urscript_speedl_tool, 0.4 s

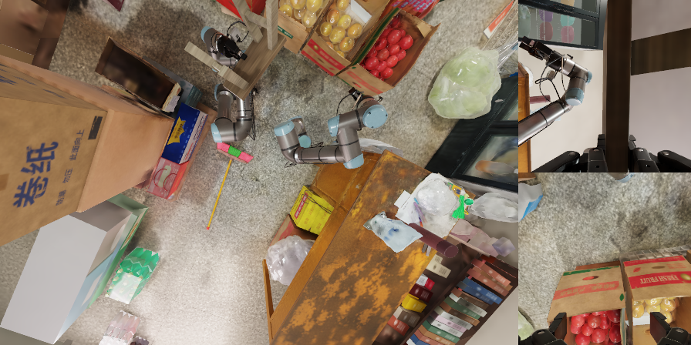R 545 926 156, 31 88 36, -77 1 63, 87. L -3 906 306, 60 -58 -54, -48 -81 34, 24. Camera 1644, 6 97 -22, 100 -6 0

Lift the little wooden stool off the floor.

speedl(in_tool([-0.003, 0.006, -0.001, -0.02, -0.01, -0.05]), a=5) # right
rq_move(0) # right
speedl(in_tool([0.000, 0.000, 0.000, 0.00, 0.00, 0.02]), a=5) # left
rq_move(254) # left
